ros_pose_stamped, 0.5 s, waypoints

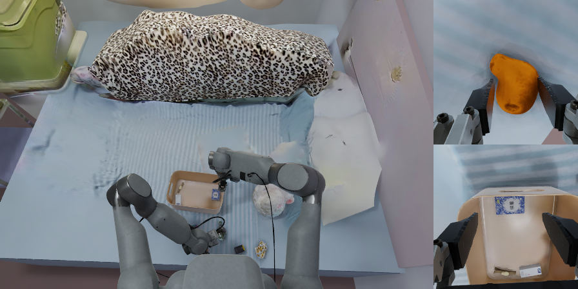R 504 2 169, -1 3 -100, -100 10 1, 66. L 214 90 13, 0 0 -100, -87 -48 0, 41. Camera 49 10 1413, 48 2 -88, 4 -100 0
right_pose: {position: {x: 0.5036, y: 0.0015, z: 0.1689}, orientation: {x: -0.672, y: 0.740, z: 0.014, w: 0.006}}
right_gripper: {position: 0.0662}
left_pose: {position: {x: 0.2144, y: 0.0902, z: 0.0129}, orientation: {x: 0.861, y: -0.508, z: 0.000, w: 0.001}}
left_gripper: {position: 0.0410}

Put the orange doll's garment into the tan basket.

right_pose: {position: {x: 0.5049, y: -0.0974, z: 0.1880}, orientation: {x: -0.675, y: 0.738, z: 0.014, w: 0.010}}
right_gripper: {position: 0.0671}
left_pose: {position: {x: 0.2149, y: 0.0910, z: 0.0117}, orientation: {x: 0.862, y: -0.507, z: 0.000, w: 0.003}}
left_gripper: {position: 0.0188}
